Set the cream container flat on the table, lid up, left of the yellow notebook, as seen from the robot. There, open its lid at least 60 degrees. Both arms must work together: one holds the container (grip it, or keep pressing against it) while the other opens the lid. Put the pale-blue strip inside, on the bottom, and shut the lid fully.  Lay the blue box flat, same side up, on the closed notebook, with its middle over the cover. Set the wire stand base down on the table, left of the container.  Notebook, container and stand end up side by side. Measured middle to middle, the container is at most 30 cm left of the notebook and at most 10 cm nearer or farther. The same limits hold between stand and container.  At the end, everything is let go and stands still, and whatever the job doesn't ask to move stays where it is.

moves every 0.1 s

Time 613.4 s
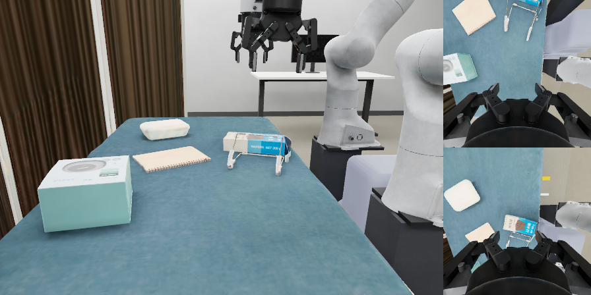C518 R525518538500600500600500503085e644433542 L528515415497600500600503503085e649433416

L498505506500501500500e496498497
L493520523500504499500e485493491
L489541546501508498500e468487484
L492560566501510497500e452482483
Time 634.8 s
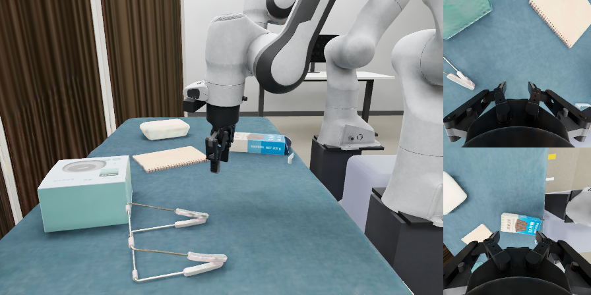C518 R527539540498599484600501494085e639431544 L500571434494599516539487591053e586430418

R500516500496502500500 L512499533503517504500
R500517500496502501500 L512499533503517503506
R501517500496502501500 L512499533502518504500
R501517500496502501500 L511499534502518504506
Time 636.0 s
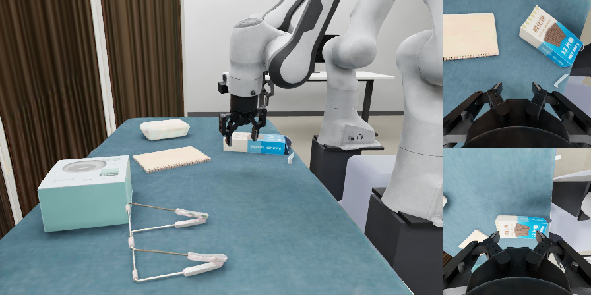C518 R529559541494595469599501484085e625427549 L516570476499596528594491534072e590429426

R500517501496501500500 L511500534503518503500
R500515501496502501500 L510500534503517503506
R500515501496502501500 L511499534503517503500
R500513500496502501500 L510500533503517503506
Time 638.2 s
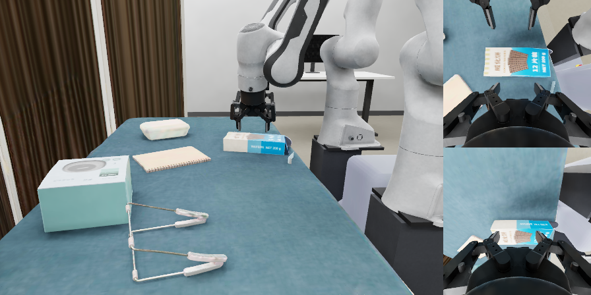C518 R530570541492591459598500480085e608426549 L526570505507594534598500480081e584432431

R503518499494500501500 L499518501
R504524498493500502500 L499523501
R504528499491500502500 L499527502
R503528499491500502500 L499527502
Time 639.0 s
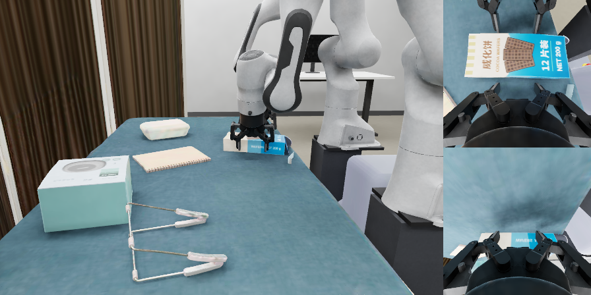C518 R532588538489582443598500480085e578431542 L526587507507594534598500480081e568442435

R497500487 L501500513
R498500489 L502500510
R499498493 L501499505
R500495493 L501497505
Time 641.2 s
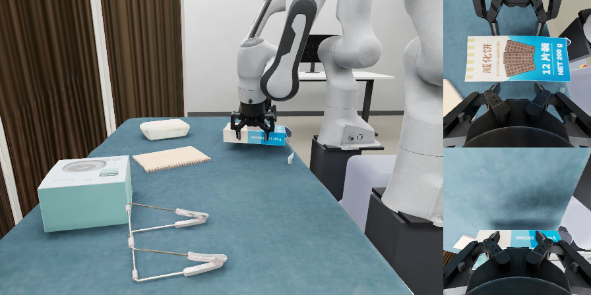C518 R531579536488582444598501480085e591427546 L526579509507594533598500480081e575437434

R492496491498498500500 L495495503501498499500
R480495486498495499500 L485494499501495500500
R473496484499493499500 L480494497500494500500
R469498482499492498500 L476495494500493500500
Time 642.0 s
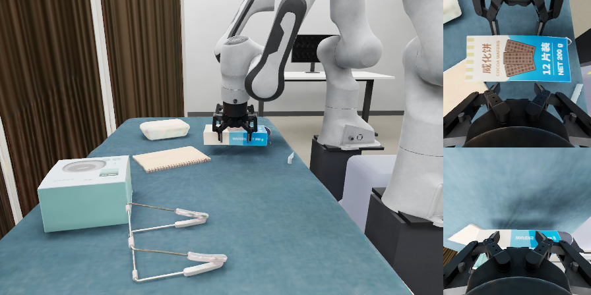C518 R510578528497582444600502498085e577432538 L509578501501595532600500498081e572439433

R470499483500492498500 L475498496499493500500
R471499483500493498500 L475498496499493500500
R471500483501493499500 L475499496498493500500
R471500483501493499500 L475499496498493500500
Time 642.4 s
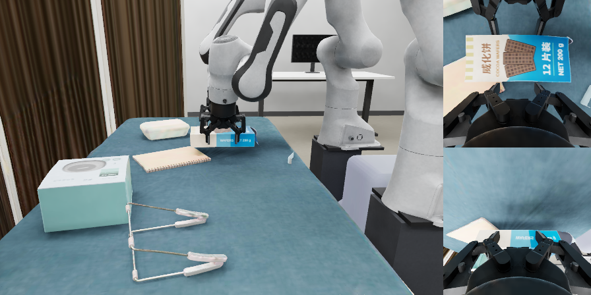C518 R497578524503584446600501508085e568437533 L499578497497596529600500509081e569440433

R471500483500493498500 L475499496499493499500
R471500483500493498500 L474499496499493499500
R471500483500492499500 L473499496499493500500
R471500483500493499500 L474499496499493500500
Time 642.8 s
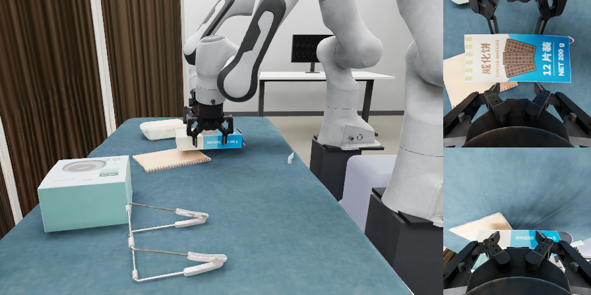C518 R484579519509585448598501519085e560443529 L489579492495596527598499519081e566443433

R472500484500493499500 L474499497499493500500
R472500483501493499500 L473498497499493500500
R472500483501493499500 L473499497498493500500
R473500483500493498500 L473499496499493500500
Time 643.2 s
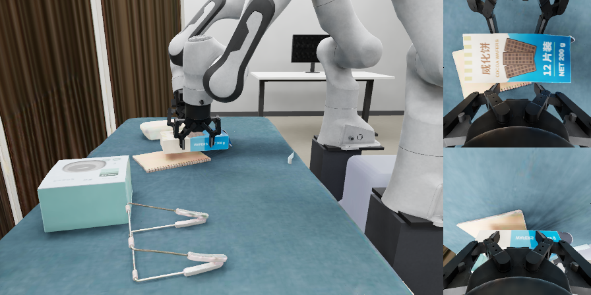C518 R471579514513586451596502529085e553450526 L479579488494597524596499529081e563446434

R472500483500492498500 L472498497499493500500
R472500484499492498500 L472499497500493500500
R472501483499493498500 L472499496500493500500
R476505485499494498500 L475503498501494501500
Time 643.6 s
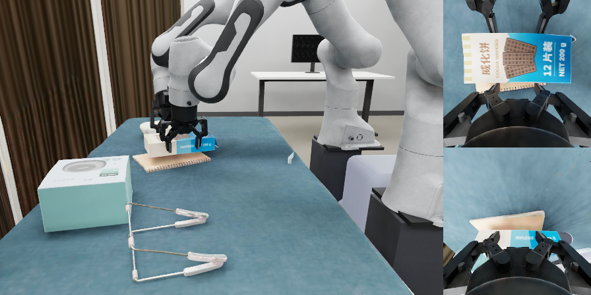C518 R458580509518586453592501538085e546458524 L469580484492597522592499538081e559449435

R480508487499495498500 L478506499501495501500
R491506490499497498500 L487505502500497501500
R497506493 L492505504
R501507495 L494506506501499501500
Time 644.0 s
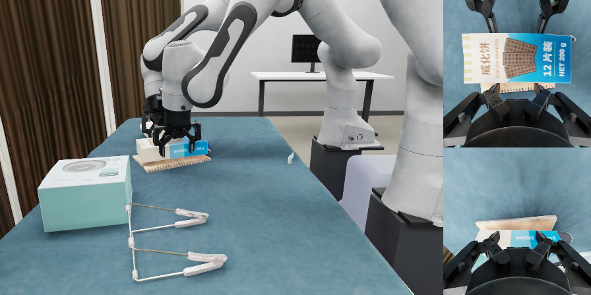C518 R453583507521586454591501542085e541465524 L465583482491597521591499542081e556452435

R501509495 L495508506
R502508495 L495506506
R503502495 L496501506
R503500495 L497500506
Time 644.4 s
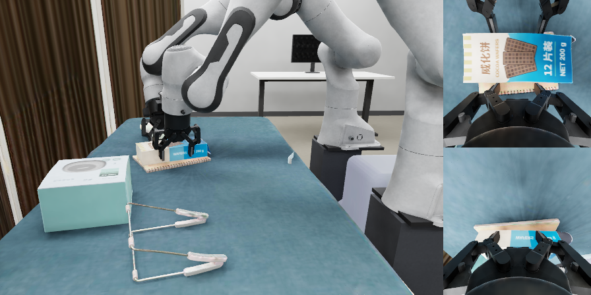C518 R453586507521586454591500542085e540467524 L465586482491597521591499542081e555454435

R501500498 L498500502
R500500501 L500500499
R499500503 L501500497
R498499506 L503500495
R496499508 L504499494
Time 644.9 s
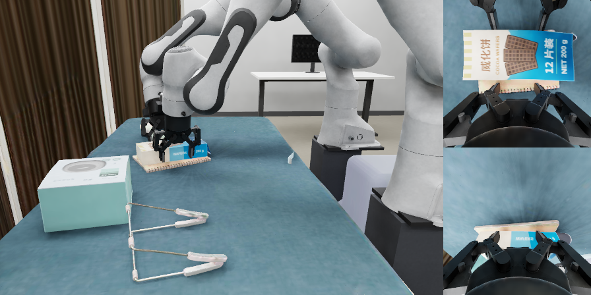C518 R452586508521586453591500542085e540468525 L465586481490597522591500542081e554453434

R497499508 L504498493
R498500506 L503498495
R500500503 L502498499
L501498501
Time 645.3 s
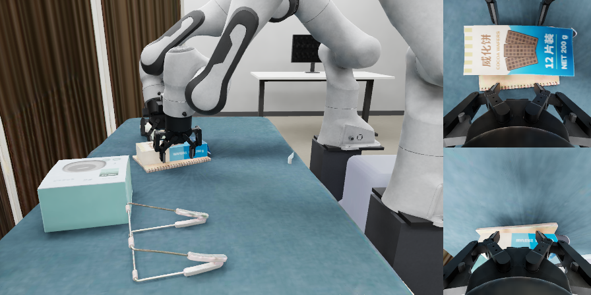C518 R452586510521586453591500542085e539468526 L466586479490597522591500542081e555453433

hold
hold
hold
hold
hold
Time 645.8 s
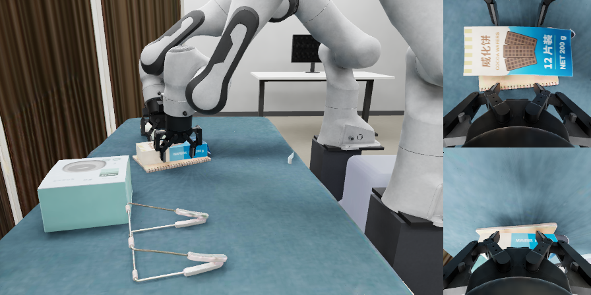C518 R452586510522586453591500542085e539468526 L466586479490597522591500542081e555452433

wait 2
R501495501 L501496500
R502490501 L502492501
R505480503 L505483503
R507474505 L508477505
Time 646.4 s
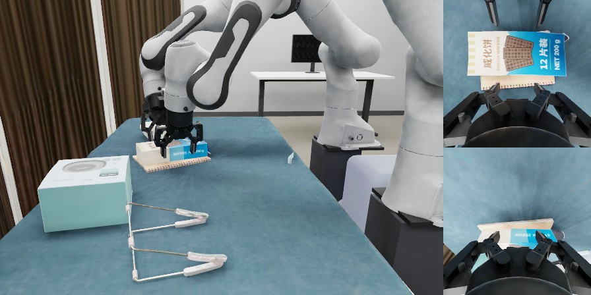C518 R453581511521586453591500542085e541465527 L467581480490597523591500542081e558450433

R505475512501499500500 L506475509
R501481517502499501500 L503477513
R495492525503499501500 L497486520501499501500
R491497530503499501500 L493491525502499501500
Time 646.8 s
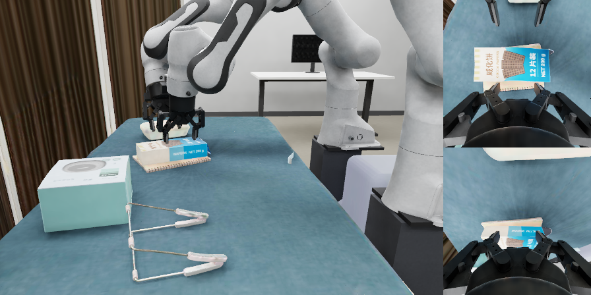C518 R452574519521587456590500543085e543461529 L468572487489596524591500542081e562446434

R489498534503499501500 L491497529503499501500
R488498533503500502500 L489500531503499501500
R489498532504500502500 L489502532503499501500
R489498532504499502500 L490502532503500501500
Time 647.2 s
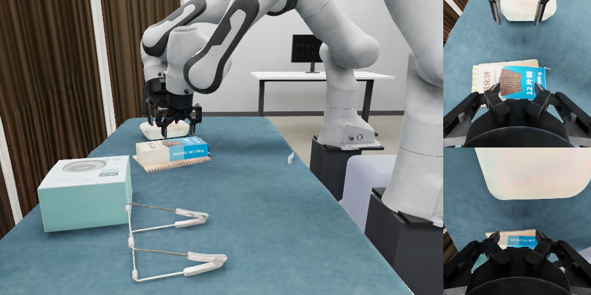C518 R447573533519590460590500543085e541463533 L464572499487595528590500543081e559450438

R489499532504499501500 L490502531503500501500
R489499533503499501500 L489501531503499501500
R488498532503499502500 L489501531502499502500
R488498532503499502500 L489501532502499502500
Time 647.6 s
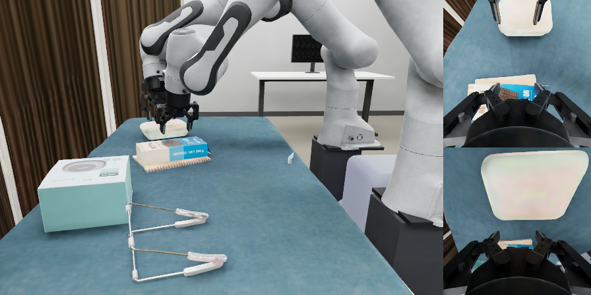C518 R443572547517592465590500543085e538467537 L461572512485594532590500543081e556455442

R489499532503499501500 L489502531502499501500
R489500533503499501500 L488502531503499501500
R488500533503499502500 L488502531503499501500
R488499532504499502500 L489502532502499501500
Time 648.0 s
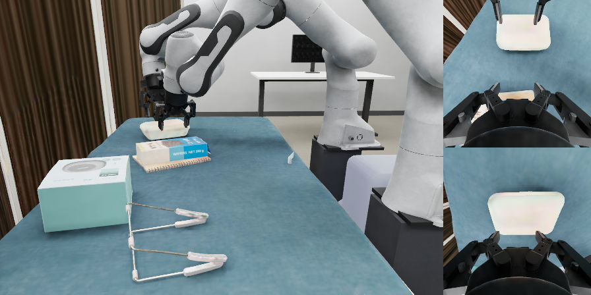C518 R438571561515594470590500544085e536472543 L457572524483592536590499544081e553461447

R488500531504499501500 L489502531502500502500
R488501531503499501500 L489502531502500502500
R489502531503499501500 L489501529503499501500
R490501528503499501500 L491501526
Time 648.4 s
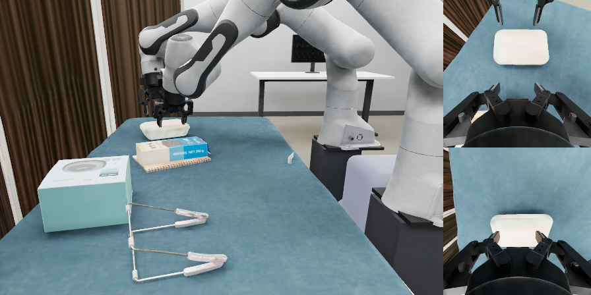C518 R434572574513596474589500545085e534478548 L453572537481590539589500545081e551468451

R492501518 L493501520501500501500
R493501514502499501500 L494501515
R495501514e499507510 L495502512501499501500
R495500512 L495502511
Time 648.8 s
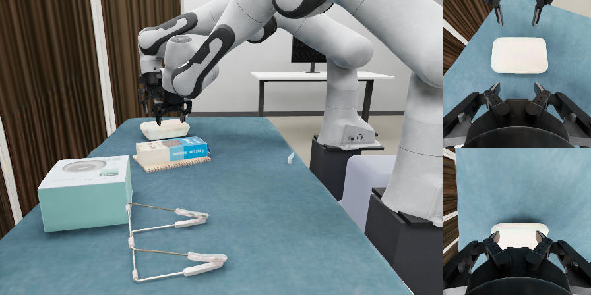C518 R432572581512596477589500545085e533482552 L451573543480589541589500545081e550472454

R496501509501500501500 L496502509
R496502507 L497501508
R497501503 L498501506
R497501505 L497501506500500500500
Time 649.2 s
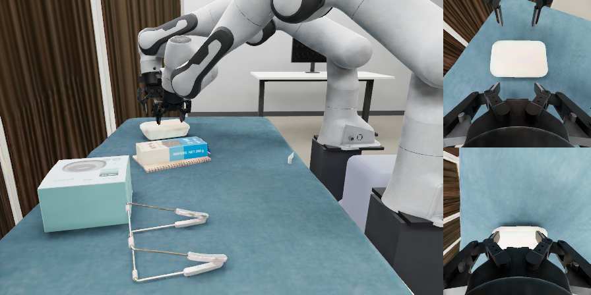C518 R431572584511597478589500545085e532484554 L451572545479589541589500545081e550474456

R498501507 L497502506
R497501507501499500500 L497502506501500500500
R498501503 L499501505
L499500503
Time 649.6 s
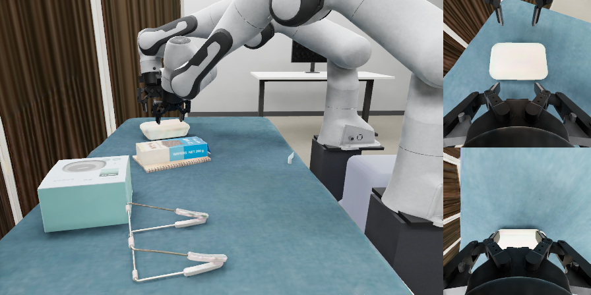C518 R430572586511597478589500546085e532486556 L450573547479588542589500545081e549476456

hold
hold
hold
hold
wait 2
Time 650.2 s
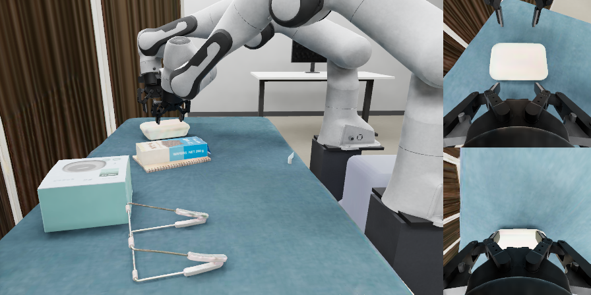C518 R430572586512597479589499546085e532486556 L450573547479588542589499545081e549477456

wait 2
R500504500 L500505500
R500508500 L500509500
R501516501 L500518501
R501522501500501501500 L500522501
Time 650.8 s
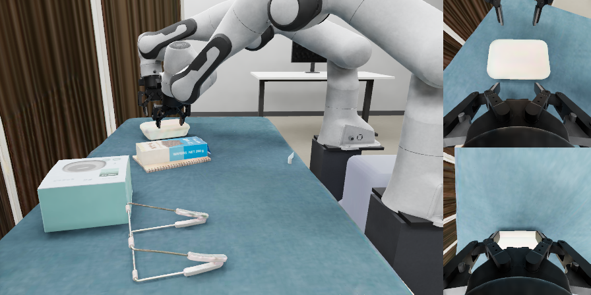C518 R430577586512597479589499546085e531488556 L450578547480589542589499545081e548479457

R501526500 L500525502
R501526500 L500525502
R501521498 L499521504
R502517497 L498518505
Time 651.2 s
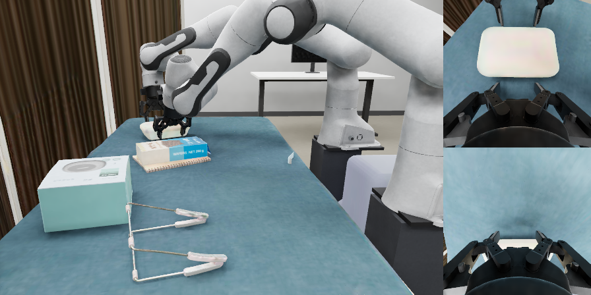C518 R431586586511597479589500545085e531490555 L450588548480589542589499545081e547486459

R504509492 L495509509
R505504489 L493503512
R506499487 L493500512
R505498489 L494500511
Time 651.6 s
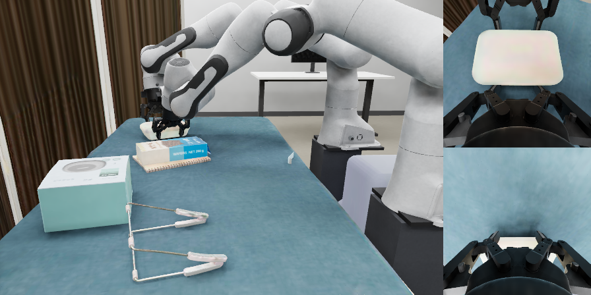C518 R433588582511597479589500545085e531487552 L448590553480588542589499545081e547492461

R504498494 L496499506
R503498496 L497496504
R503488495 L498485503
R503480495 L498475503
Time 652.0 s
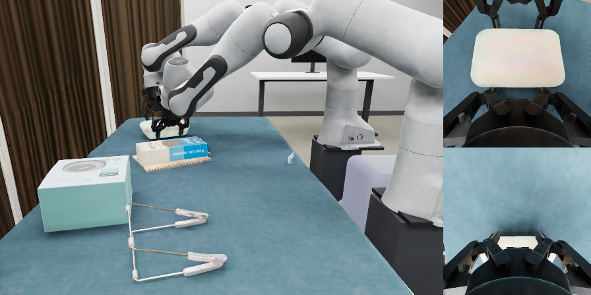C518 R433585582510597479589501545085e532485551 L448588553480589542590499545081e547493461

R503478495 L499473502
R504484495 L500479502
R504496495 L499491502
R504500495 L499495502
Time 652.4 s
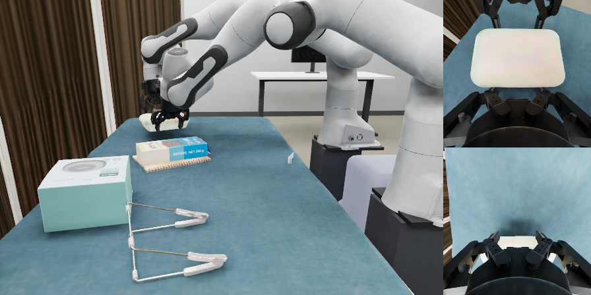C518 R433579582510597479589501545085e533481550 L448582553480589541590499545081e547488460

R503501495 L498496502
R503501495 L498496502
R503501495 L498496502
R503501495 L498496502
R503501495 L498495502
R503501495 L498495502
R503501495 L498495502
R503501495 L498495502
R503501495 L498496502
R503501495 L498496503
R503501495 L498495503
R505499491 L499494498
R506498486499501499500 L500493493501501501500
R510496474499502499500 L503490482
R512494467 L505489475501501501500
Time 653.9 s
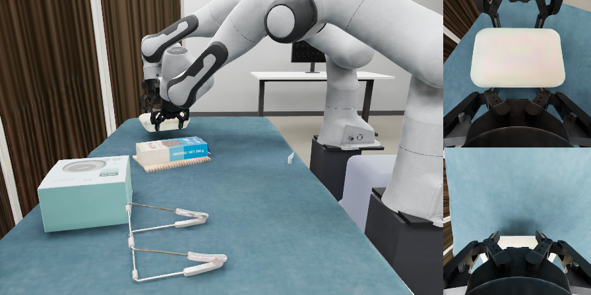C518 R434578577510597479590501544085e534477547 L449581548481589541590499543081e547483457

R514493462500502499500 L507487470501501501500
R515493462 L507486470502502501500
R515494462499502499500 L508487471502502501500
R515494461499502499500 L508487470502502501500
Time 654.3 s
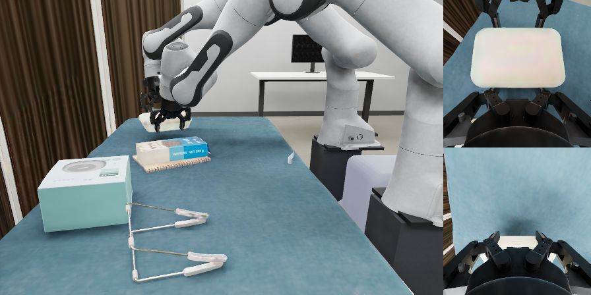C518 R438574563509597479591501541085e538468539 L452577534482589541591499541081e548471448

R515494462498502498500 L508487471
R515493461497502498500 L508486471501502501500
R515494461496502498500 L508487471
R515494461496502498500 L508487471500502501500
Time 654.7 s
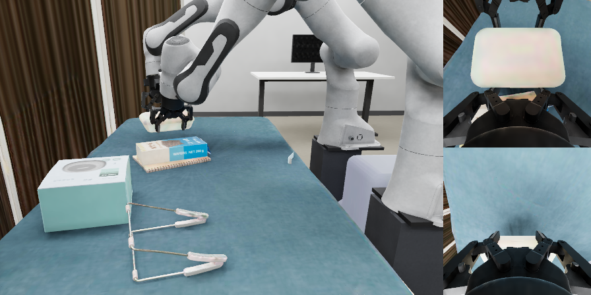C518 R443571549510596476592500539085e542461534 L455574520483590541592500538081e549462440

R514494461497502498500 L508488470500502500500
R514494461497502498500 L507488470
R514496460497502498500e512486495 L508490470501502500500
R515498460496502498500e511487496 L508493470500502501500
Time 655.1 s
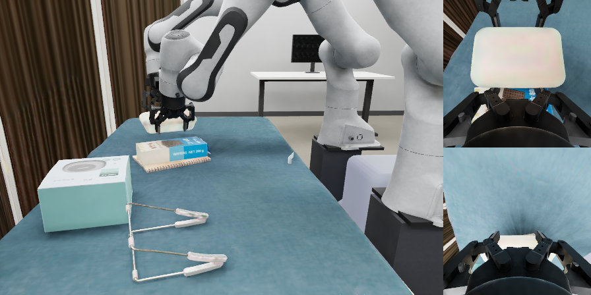C518 R447568535511595472593500536085e546456531 L458571506485590540594499535081e552455431

R514501461497502499500 L508495471
R514501461497502499500 L508495471500502501500
R514501459497502499500 L509495469
R514500459496502498500 L508495469500502500500
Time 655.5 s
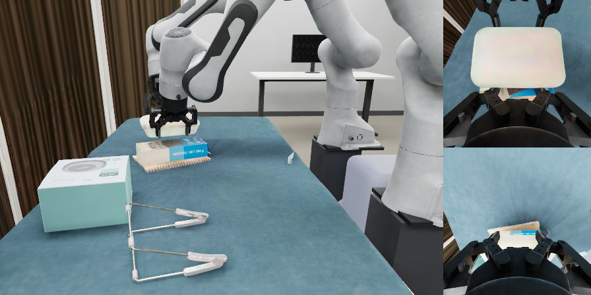C518 R452569521511594468594500533085e550453528 L462571492486591540595500533081e555450424

R514500460497502498500 L509496471
R513501461497502499500 L509496472500502500500
R513500459497502499500 L509496470500502500500
R514500459496502499500 L509496470500502500500
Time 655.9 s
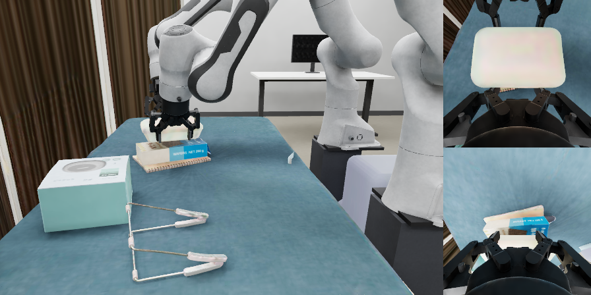C518 R456569507511593464595500530085e552451524 L465570477488592538595500530081e559446418

R513499460496502499500 L509497471500502500500
R514500460497502499500 L509498472500502500500
R514500460497502499500 L510498471500502500500
R513500459497502499500e506496497 L509498471500502500500
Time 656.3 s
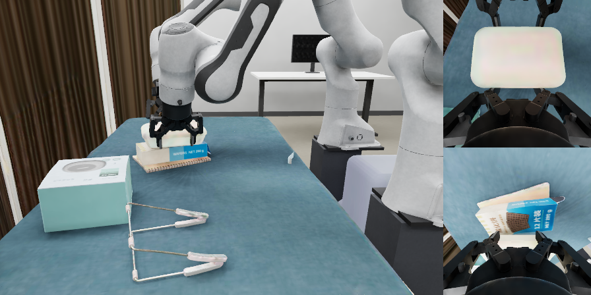C518 R460569493511591461596500527085e555449521 L468570463490592538596500527081e562443413

R513501460496502499500 L509499472500502500500
R513502461496502499500 L509500473500502500500
R513505461496502499500 L510504473500502500500
R513508460497502499500 L510507472500502500500
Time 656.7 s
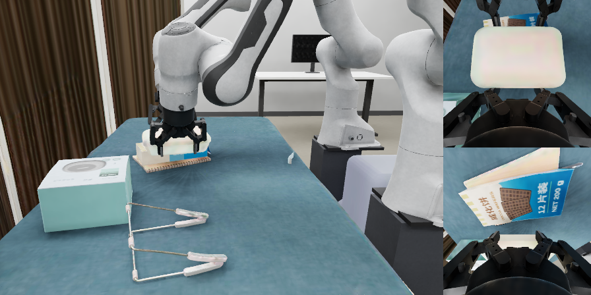C518 R464571480511589457597500524085e556449519 L472572449491593537597500524081e565441408

R512512461498502499500 L509511473500502500500
R511514462498502499500 L508512475
R510514463 L508513476500502500500
R510513463499502500500 L508514475
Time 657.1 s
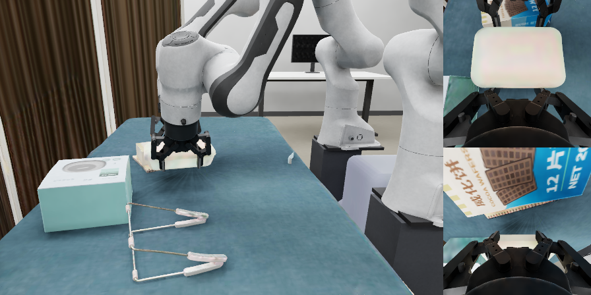C518 R469577467511589455598500522085e555451515 L475577436492593536598500522081e565442403

R510512462499503500500 L508514474501502500500
R510512464 L507513477501502500500
R506507475 L505508488
R505506481 L504507493
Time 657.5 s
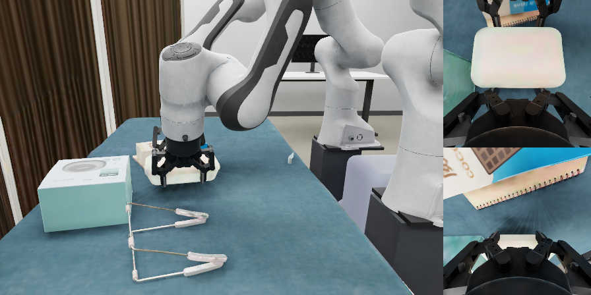C518 R471582457509589455598500520085e555454510 L477582426493593537598500520081e565444398

R505506482499501500500 L504507494500501500500
R506508478 L505509491
R504505481 L503507494
R502504487 L502506500
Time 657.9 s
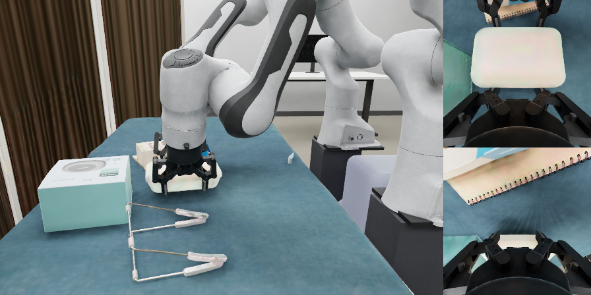C518 R473585453509589455598500519085e555456508 L478585422493593536598500519081e564445396

R501504491 L501507504501501500500
R502506490 L501508503
R501505489 L501507502
R501504490 L501506503
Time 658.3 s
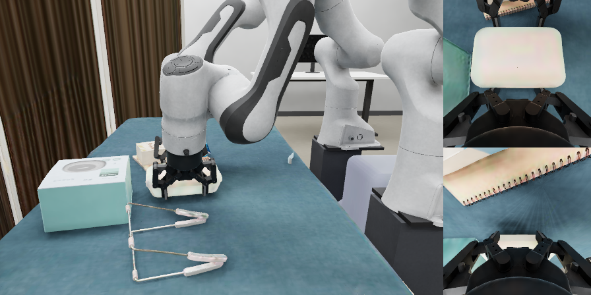C518 R473588452509589455598500519085e554457507 L478587421493593537598500519081e563446395

R501504492 L501506505
R501503493 L501505506
R501501493 L501503505
R501499493 L501501505
